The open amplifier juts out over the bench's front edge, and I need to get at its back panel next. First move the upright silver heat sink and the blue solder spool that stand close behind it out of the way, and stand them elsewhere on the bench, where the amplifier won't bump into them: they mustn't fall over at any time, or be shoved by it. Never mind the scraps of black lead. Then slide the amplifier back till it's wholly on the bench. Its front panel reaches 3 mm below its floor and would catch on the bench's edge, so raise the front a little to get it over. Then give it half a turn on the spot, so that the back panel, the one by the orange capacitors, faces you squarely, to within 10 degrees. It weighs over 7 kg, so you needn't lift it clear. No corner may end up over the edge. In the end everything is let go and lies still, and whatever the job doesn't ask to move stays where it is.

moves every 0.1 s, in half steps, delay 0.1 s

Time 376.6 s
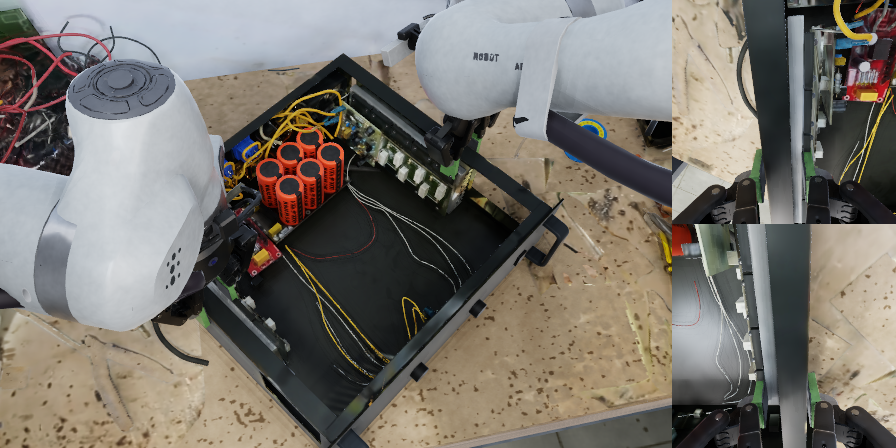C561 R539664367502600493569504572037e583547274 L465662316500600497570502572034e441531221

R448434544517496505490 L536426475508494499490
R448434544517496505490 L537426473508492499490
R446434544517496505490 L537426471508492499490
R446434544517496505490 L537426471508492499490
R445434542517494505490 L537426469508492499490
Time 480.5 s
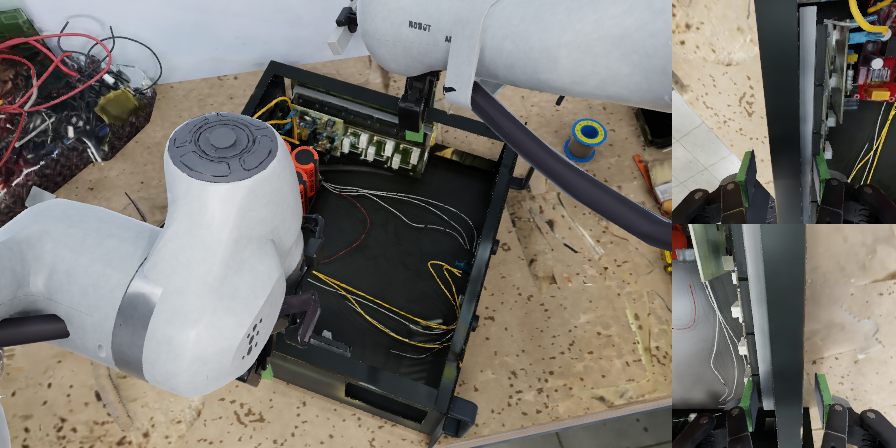C561 R527665384505600496532502595054e575563284 L482663304500600495534505594053e445529217

R499498494 L503498517506498499500
R501498494 L502500511
R501498494 L501502506
R501498496 L500504502
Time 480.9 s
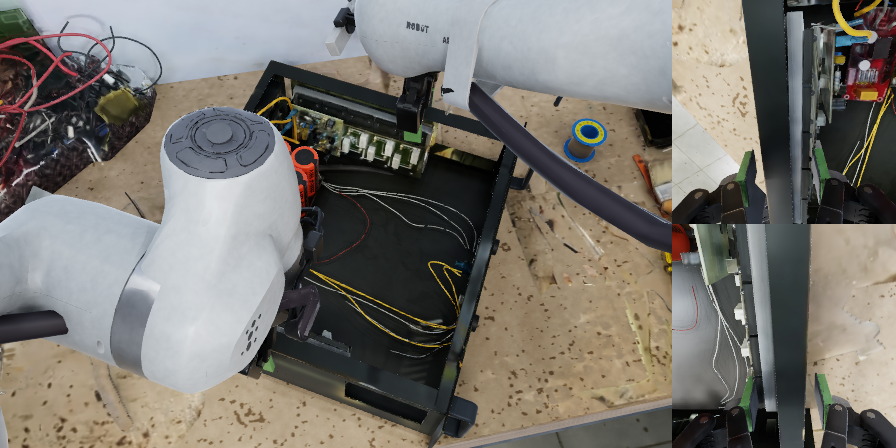C561 R526665384505600496532502595054e575563284 L482662306500600497534503594053e445529217

R503498496 L500504500
R500500498503498505500 L498506498504496501500
R500502500509494509500 L497508495506492501500
R502502500509494509500 L497508493504492503500
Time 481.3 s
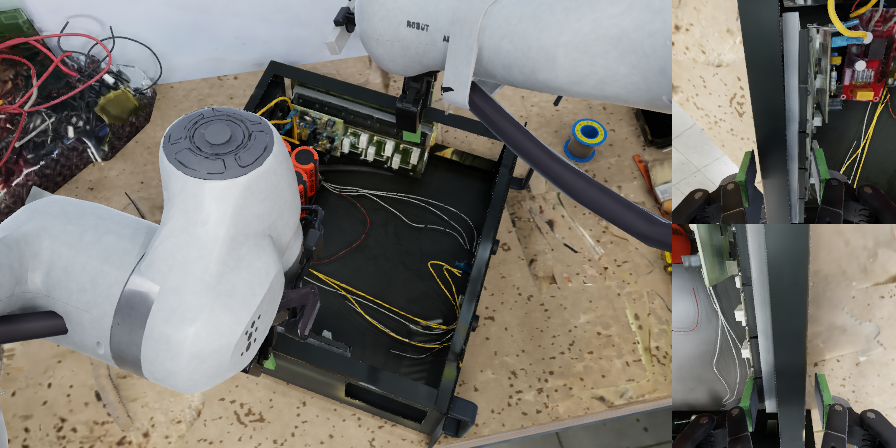C561 R526665385503600497533502594054e575563284 L483662306501600498533501594053e445529217

R508500491505494507500 L495506493504494503500
R508496485501494504500 L497500495
R506492485 L496498497
R504490485 L497498495
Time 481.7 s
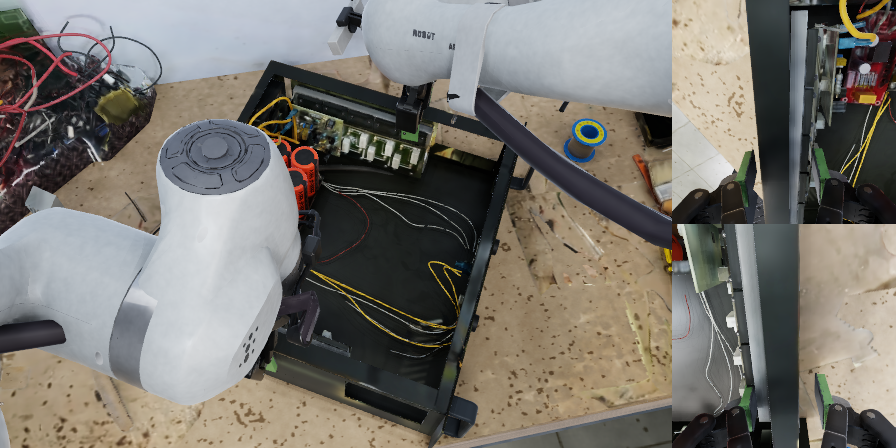C561 R526666386501600500532500595054e576562284 L483663306501600500530500595053e445529217

R504492486 L497498495
R504494486 L497498495
R502496490 L499496496
R501498494 L501496496
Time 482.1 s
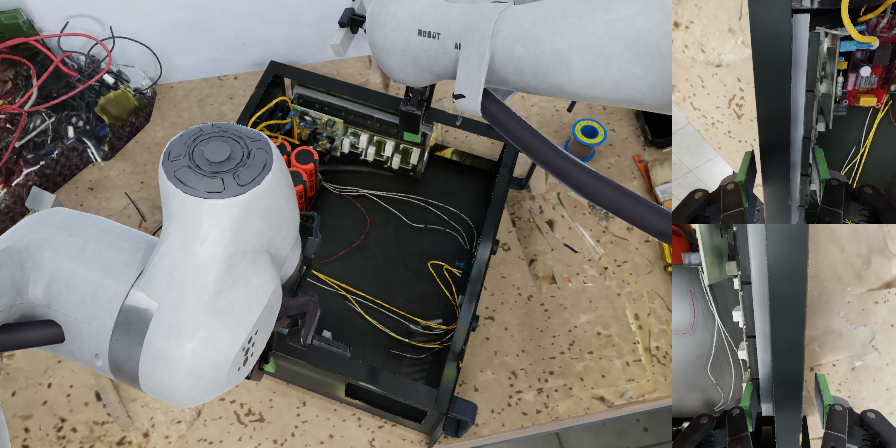C561 R526665385500600500531500595054e576561283 L482663306500600500530500595053e445529217

L501494496
L500496498
R497502504 L500496498
R497502504
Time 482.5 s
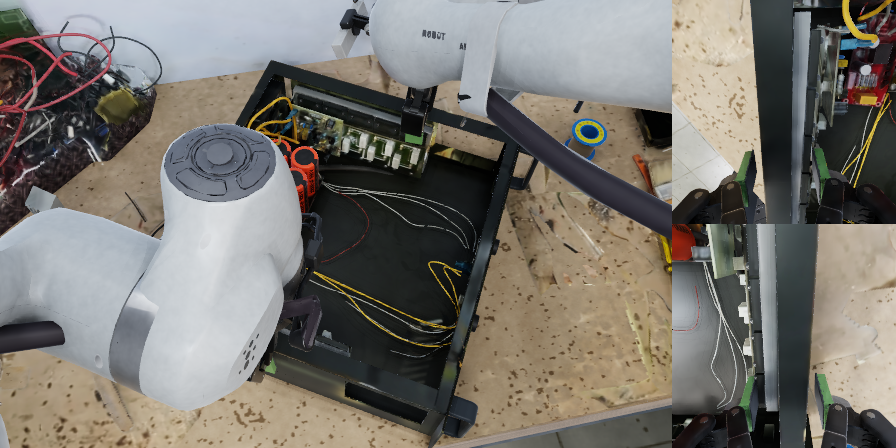C561 R526665384500600500530500595054e577559283 L482663306500600500530500595053e445529216

R497502504
R497502504
R497502504
R497502504
R497502504
R499502504
R499502504500500500460 L500500500498500500460
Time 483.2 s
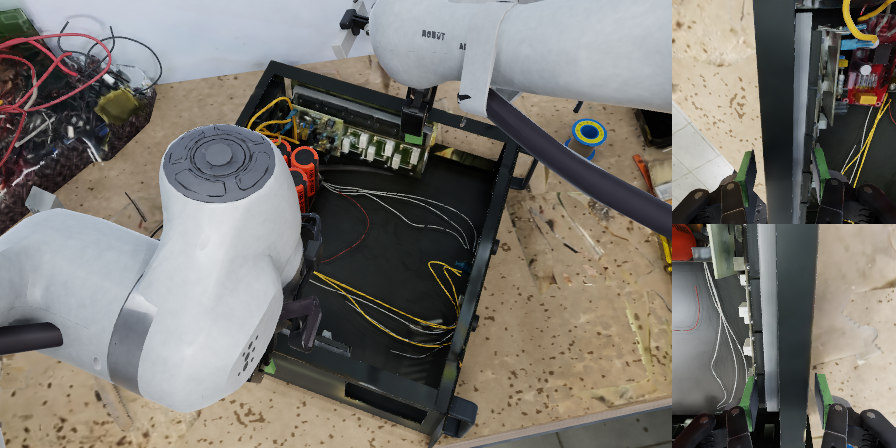C561 R526665384500600500530500595054e577559283 L482663306500600501530499595053e445529216

R497502504500500500460 L500500500498500500460
R499502504500500500460 L500500500498500500460
R499502504500500500463 L500500500498500500463
R499502504500500500463 L500502500498500500466
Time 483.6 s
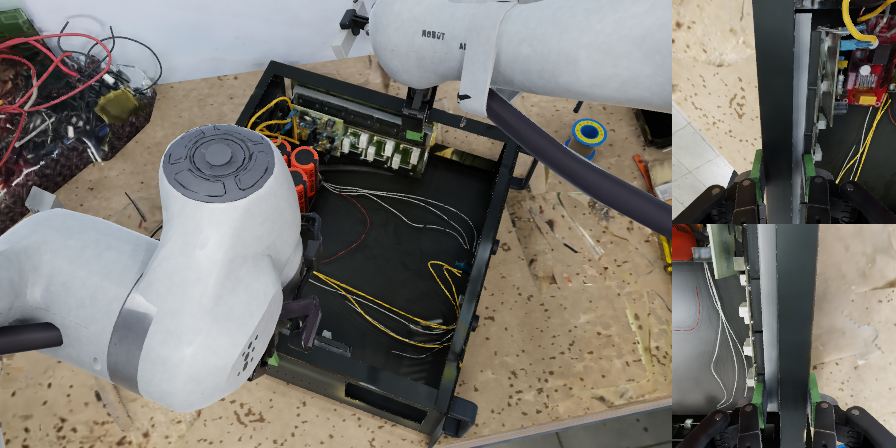C561 R526665384500600500530500595037e577559283 L482663306500600501530499595034e445529216

R499502504500500500463 L500502500498500500466
R499502504 L500502500498500500466
R499502504
R499502504
R499502504
R499502504
R499502504
R499502504
R499502504
R499502504
R499502504
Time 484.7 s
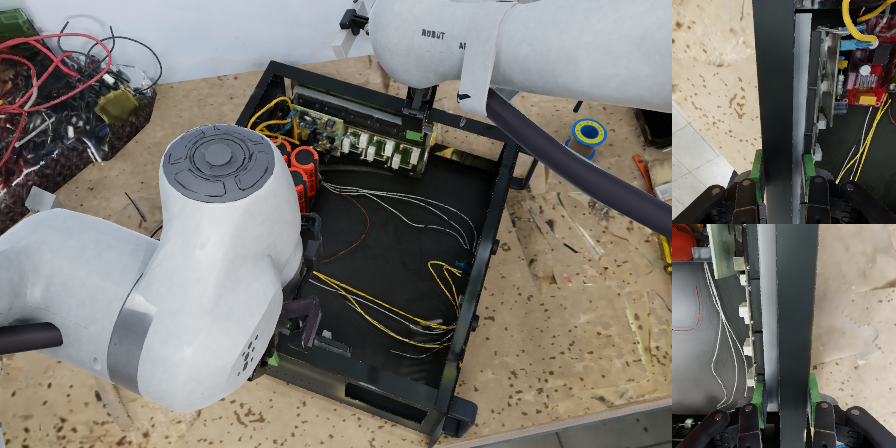C561 R526665384500600500530500595037e577560283 L482663306500600501530499595034e445529216

R499502504
R499502504
R499502504
R499502504
R499502504
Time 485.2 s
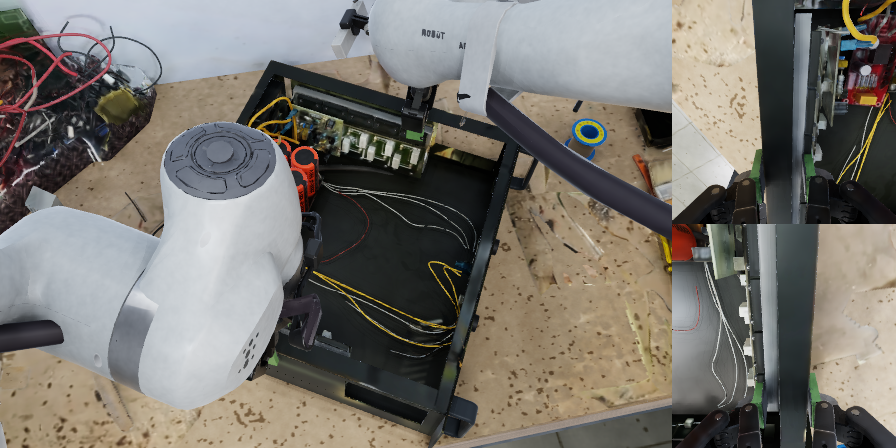C561 R526665384500600500530501595037e577560283 L482663306500600500530500595034e445529216

R499502504
R499502504
R499502504
R497494506500502498490 L500494502
R497486508 L501488504
R496480510 L501480508
R496472512504502499490 L502474511502500498490
R492464513 L504468511
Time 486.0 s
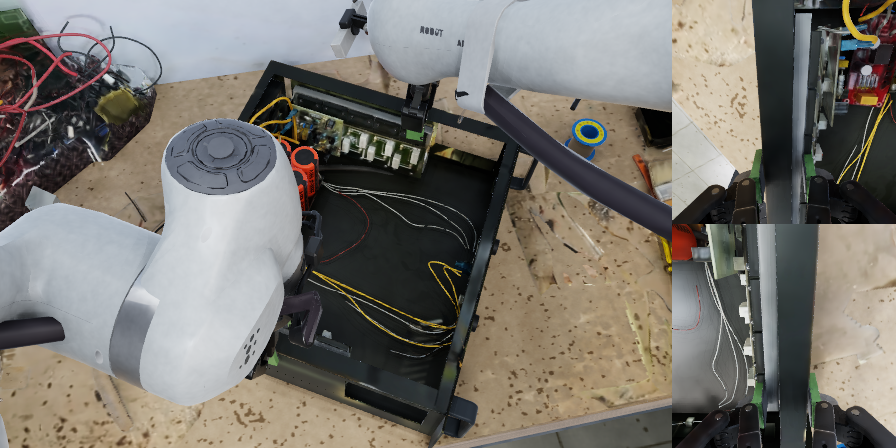C561 R526665384500600498530501595037e577560283 L482662306500600499530501595034e445529216

R488456514506502499490 L508462511506502499490
R483448516506502499490 L510456512507502497490
R481440517506502499490 L512450514509502497490
R477434519508502499490 L516444515509502497490
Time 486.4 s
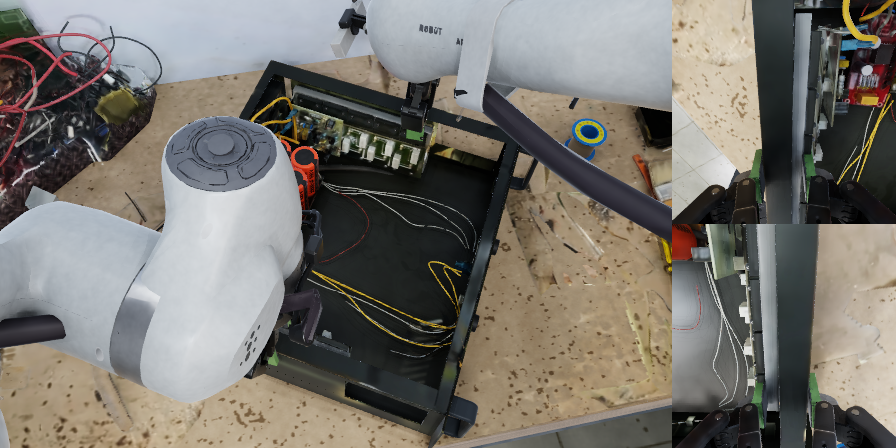C561 R526665384501600498530502595037e577561283 L482662306500600499530501595034e445529217

R473426520510502500490 L518438515509502497490
R468418521510502500490 L520430515511502498490
R464410525512502500490 L524424516511502498490
R462410524512502500490 L526426514511502498490
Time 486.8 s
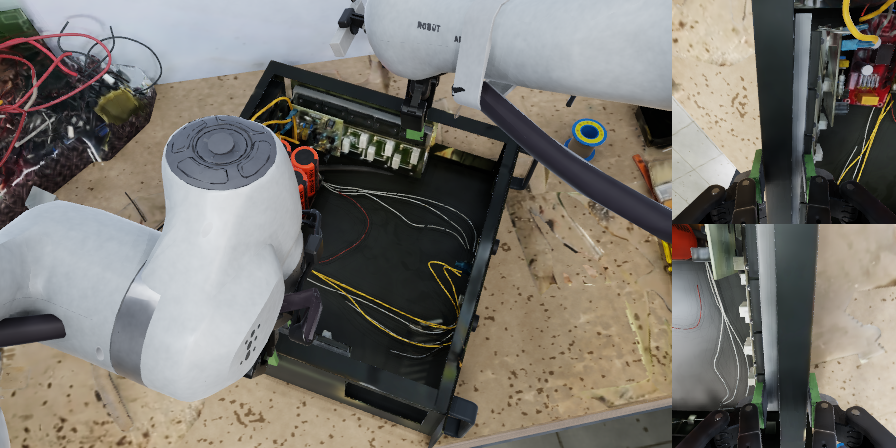C561 R526665384501600497530503595037e576561284 L482662306500600498530502595035e445529217

R458412522512502500490 L526426512511502498490
R456412521512502500490 L529426511511502498490
R454412519512502500490 L531426509511502498490
R452412519512502502490 L534428505511502498490
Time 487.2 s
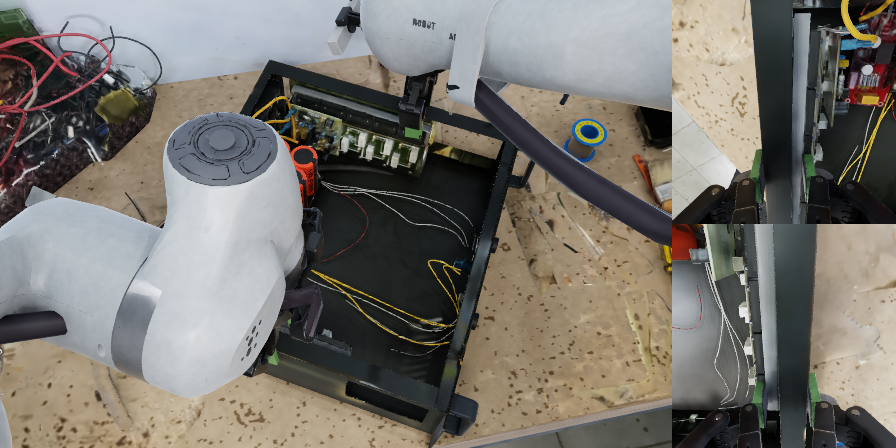C561 R526665384502600496530503595037e576563284 L482662306500600498530502595035e445529217

R449412518512502502490 L536428504511502498490
R449412516512502502490 L536428502511502498490
R449412516514502502490 L536428502511502498490
R447412514514502502490 L538428500511502498490
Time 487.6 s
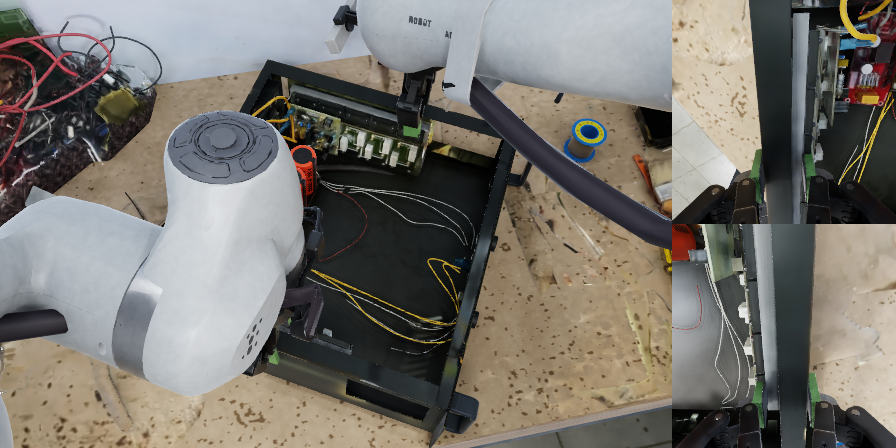C561 R525665385502600496530503595037e575564285 L482662306500600498530502595034e445529217

R447412514514502502490 L539428498511502498490
R447412514514502502490 L541428498511502498490
R445412514514502502490 L541428496511502498490
R443412513514502502490 L541428494511502498490
R443412513514502502490 L543428495511502498490
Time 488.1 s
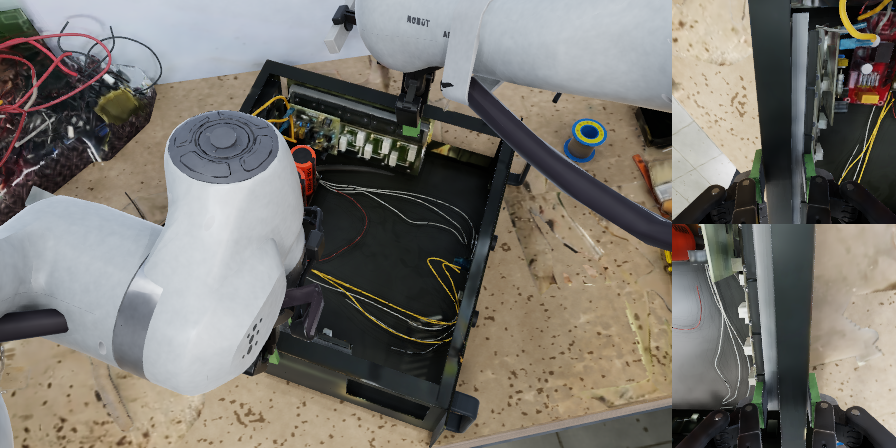C561 R525665385502600496530503595037e575564285 L482662306500600498530502595034e445529217

R441412513514502502490 L544428493511502498490
R441412513514502502490 L546428493511500498490
R439412513514500504490 L546428491511500498490
R440412511514500504490 L548428491511500498490
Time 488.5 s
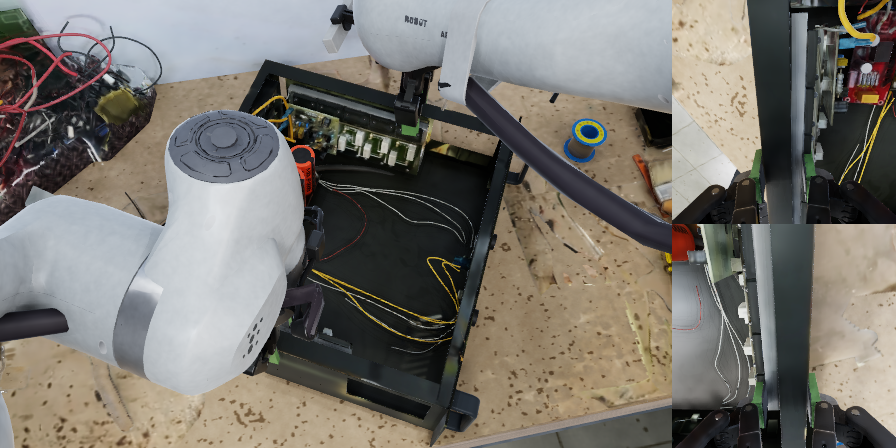C561 R525665385503600496530503595037e575564285 L482662306500600498530502595034e445529217

R440412511514500504490 L548428489512498498490
R438412510514498504490 L550428490512498498490
R436412510514498504490 L551428488512496498490
R436412510514496504490 L553428486512496498490
R434412510514496504490 L553428486512494498490
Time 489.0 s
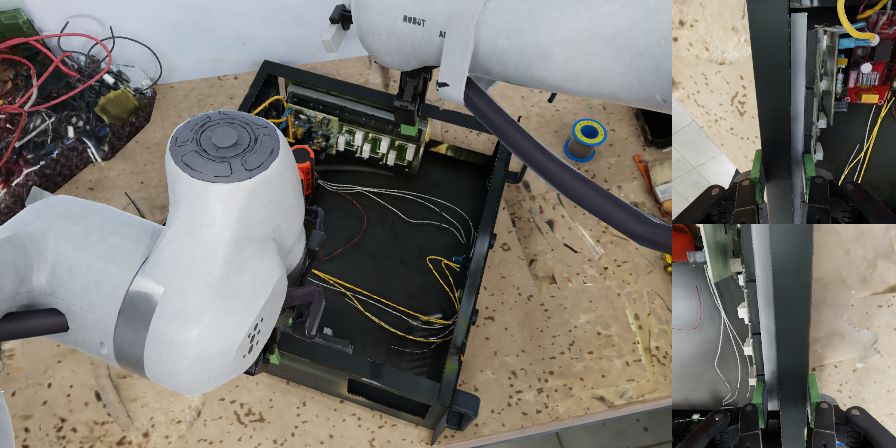C561 R524665385503600496530503595037e574565285 L483662306500600498529502596034e445529217

R434412510514496504490 L553428486512494498490
R434412508514496504490 L553428486512494498490
R436412506512496504490 L553428484512496498490
R436412506512494504490 L553428484512496498490
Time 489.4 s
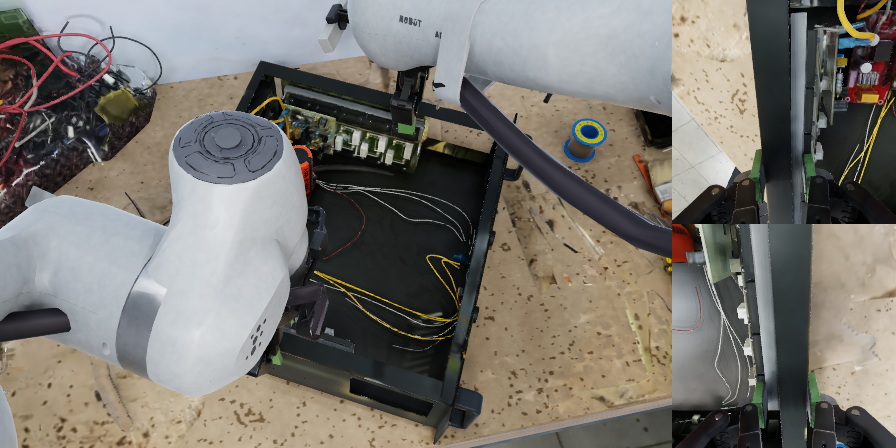C561 R523665386503600496528503596037e574565285 L483662306500600498528502596034e446529217

R500500500500500500490 L500500500500500500490
R500500500
L493500507
L493500507
R500498500500500500517 L493500507500500500519
R500498500500500500517 L493500507500500500519
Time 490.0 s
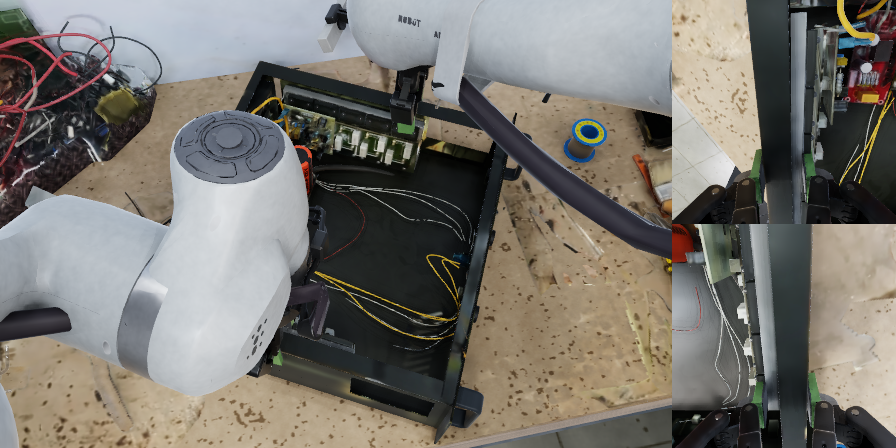C561 R523665386503600496528503596037e574566285 L483662306500600497528503596034e446530217

R500498500500500500517 L493500507500500500519
R500498500500500500511 L495498507502500498513
R501498496 L503498509
R501496494 L507496507
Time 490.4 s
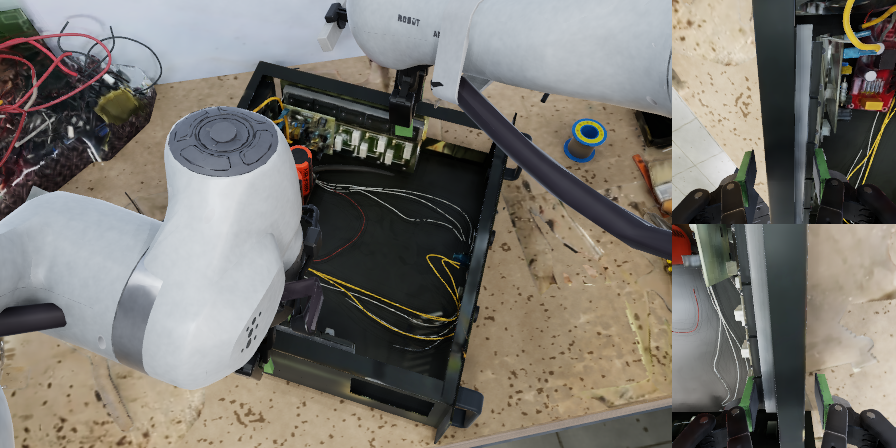C561 R523665387503600496528503596054e574566286 L481663306499600496527505596053e445530218

R501496494 L507496505
R501496494 L507498505
R503496494 L508498503
R503496494 L504500501
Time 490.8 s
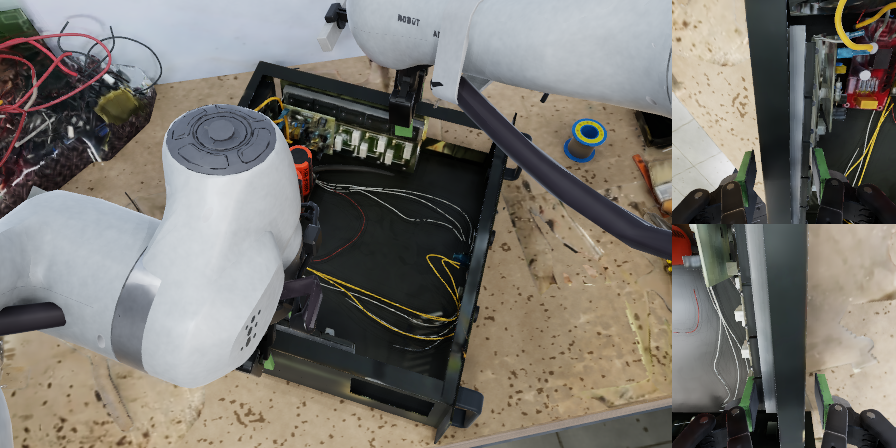C561 R523665387502600496528503596054e574566286 L482662307500600497527503596053e445530218

R503496494
R503496494
R502500498504496503500 L501504494502498500500
R502502500507494505500 L504506490506494501500
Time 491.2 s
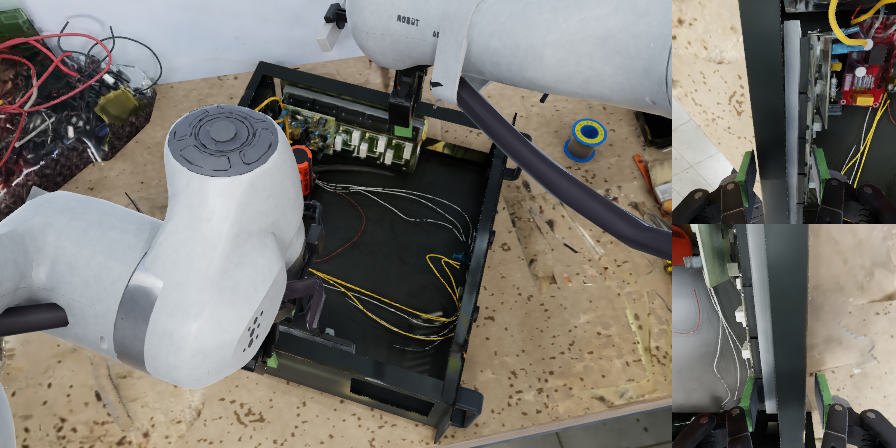C561 R523665387502600496528503596054e574566286 L483662307500600498528502596053e445530218

R502502498507494505500 L504504490504494501500
R507502493506496503500 L502502490504494501500
R509500491 L499498492502494502500
R511498492 L499496494502494502500
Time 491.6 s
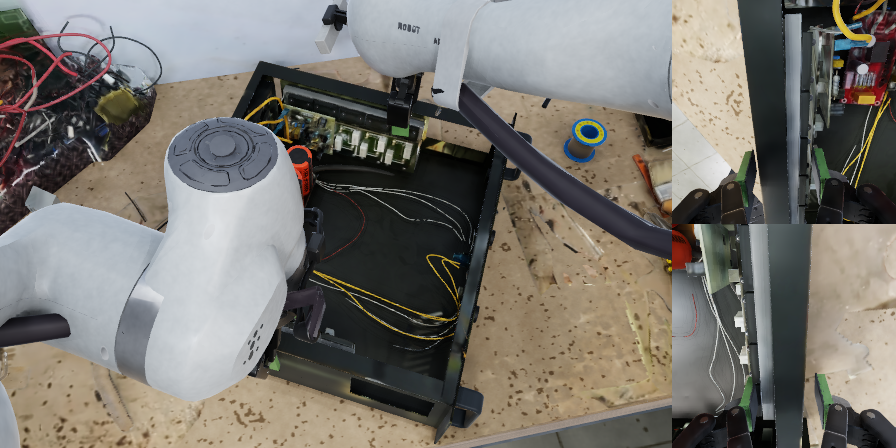C561 R522666387501600500525500597054e574565285 L483663307501600499528500596053e445530218

R511498494 L499494494502494502500
R509498495 L499494494502494502500
R509500495 L499494494
R505500497 L499494494
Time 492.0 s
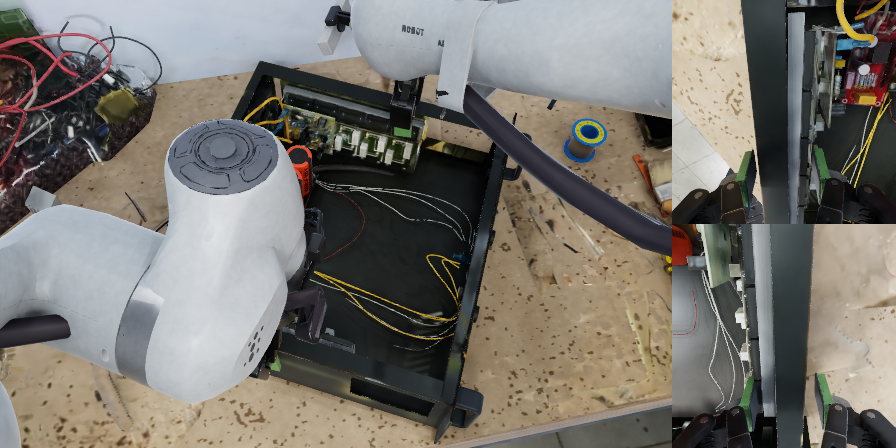C561 R523665387500600500525500597054e574564285 L483663306501600499526500596053e445530217

L497494495
L496494497
R496500499 L498496500
R496500499
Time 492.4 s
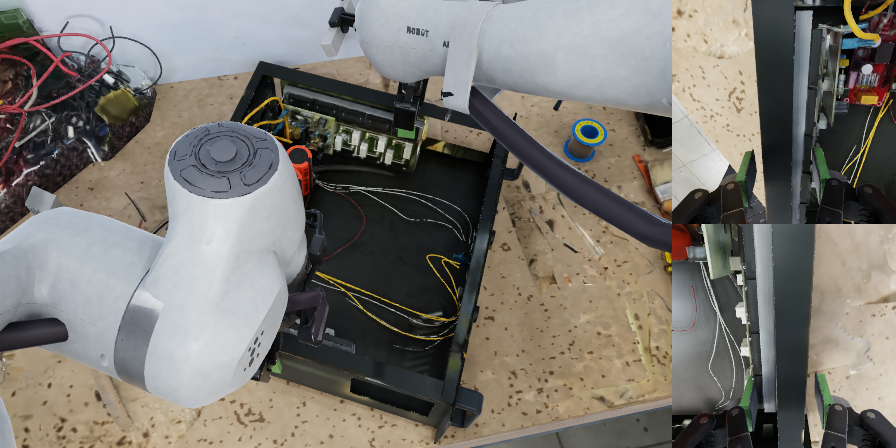C561 R524665386501600500525500597054e575563284 L484663306501600500525500597053e445529217

hold
L496502501
L496502501
L498502502
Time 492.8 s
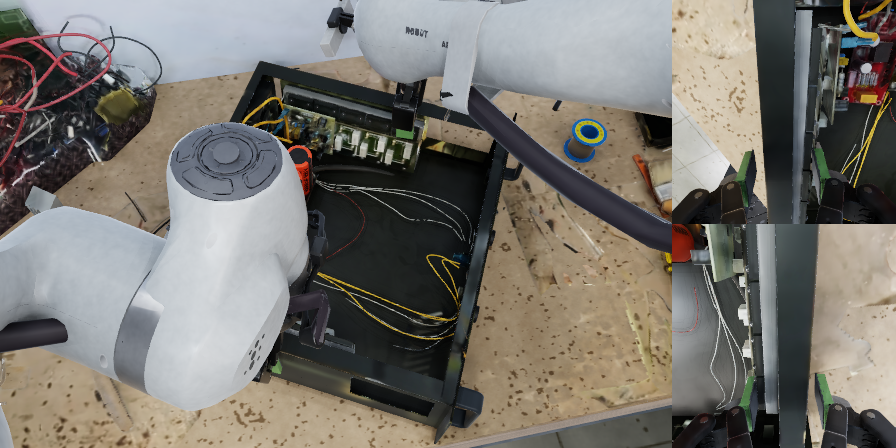C561 R523665386500600500525500597054e575563284 L484662306500600500525500597053e445529216

hold
hold
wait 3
R500500502500500500460 L500502502500500500460
R500500502500500500460 L500502502500500500460
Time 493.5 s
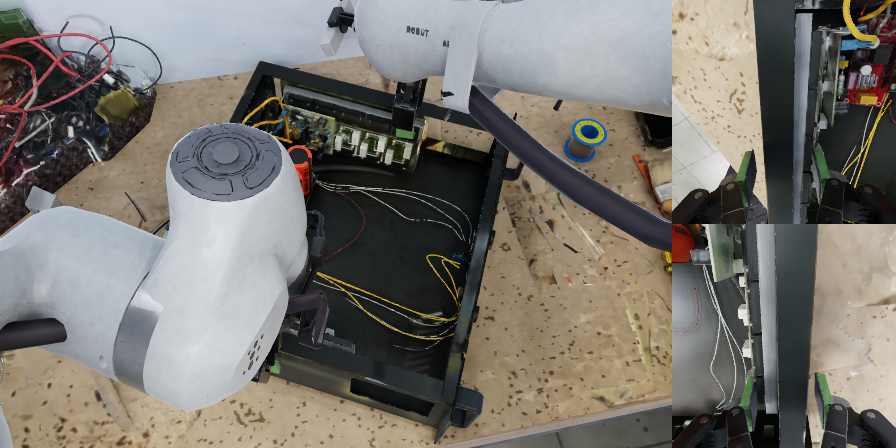C561 R523665386500600500525500597053e575563284 L483663306500600500525500597052e445529216

R500500502500500500460 L500502502500500500460
R499500504500500500463 L502500502500500500464
R499500504500500500463 L500502500498500500466
R499500504500500500463 L500502500498500500466
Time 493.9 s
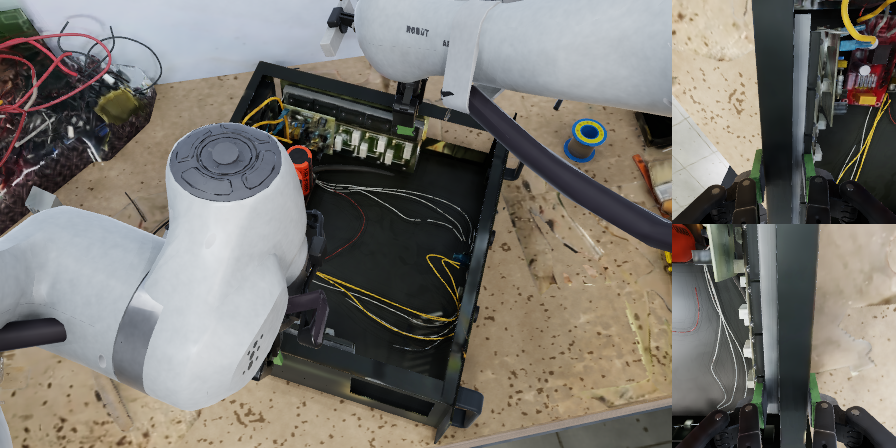C561 R523665386500600500525500597037e575563284 L483662306500600501525500597034e445529216

R499500504 L500502500498500500466
R499500504
R499500504
R499500504
R499500504
R499500504
R499500504
R499500504
R499500504
R499500504
R499500504
R499500504
R499500504
R499500504
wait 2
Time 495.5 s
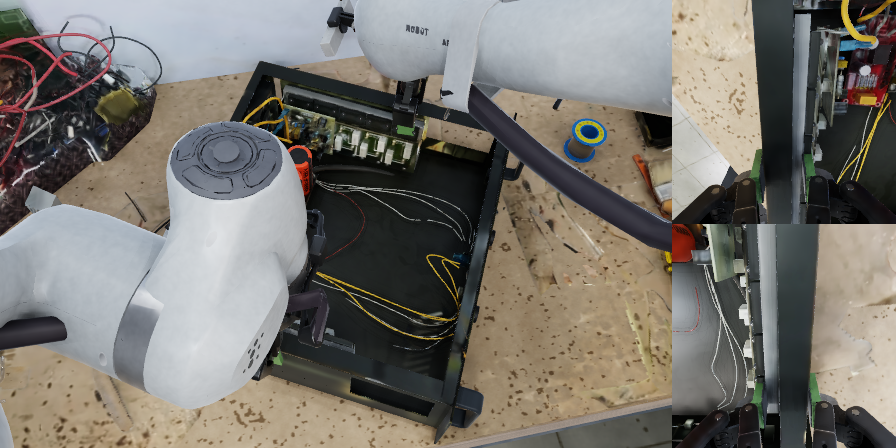C561 R523665386500600500525500597037e575563284 L483662306500600500525500597034e445529216

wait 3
R499494504 L500496502
R499488504 L499490506
R499482506 L501486508502498498490
R497476508 L500480510
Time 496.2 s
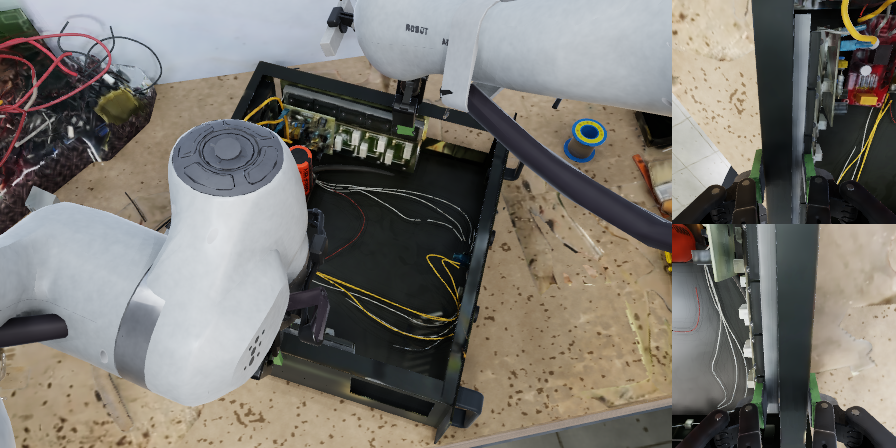C561 R523665386500600499525501597037e575563284 L483662306499600499525501597034e446529216

R495470507 L502474511
R491464509504502501490 L504470511
R489458508 L509464509505498497490
R484452510 L511460510507500497490
